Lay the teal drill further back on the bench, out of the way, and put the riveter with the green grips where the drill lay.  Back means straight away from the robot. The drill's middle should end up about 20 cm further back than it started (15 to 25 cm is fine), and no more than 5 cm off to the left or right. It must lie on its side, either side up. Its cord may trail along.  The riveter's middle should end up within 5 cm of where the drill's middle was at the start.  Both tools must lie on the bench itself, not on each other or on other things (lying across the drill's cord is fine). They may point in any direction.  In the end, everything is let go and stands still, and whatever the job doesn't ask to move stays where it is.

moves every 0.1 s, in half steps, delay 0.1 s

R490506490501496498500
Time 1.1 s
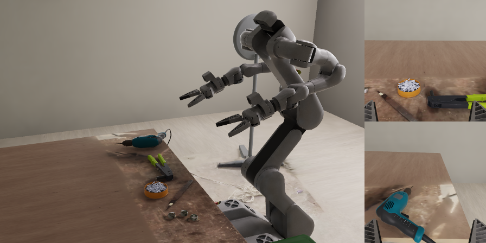C520 R502661771413538469466497594119e658609807 L543655649411534469467500594119e692608717

R482514481504492495500
R467520464506486492500
R456524449506482489500
R463512460503486492500
R460510460504486495500
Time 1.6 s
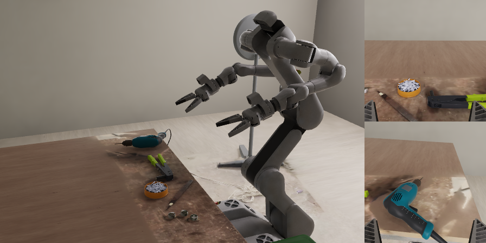C520 R496667764419545463457496590119e648623810 L543655649411534469467500594119e692608717

R455522454506482492500
R452526451507480491500
R449522452507480491500
R447524450507480491500
R446522455507482491500
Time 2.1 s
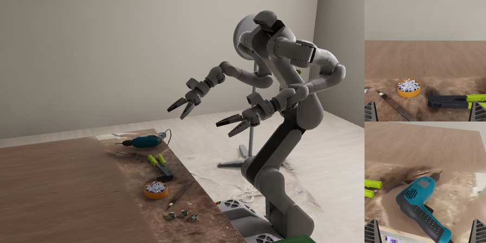C520 R487674753430555454443496582119e623643814 L543655649411534469467500594119e692608717

R450524450507480491500
R451526449509478489500
R454524455507480491500
R456520462506484492500
R464520469506486492500
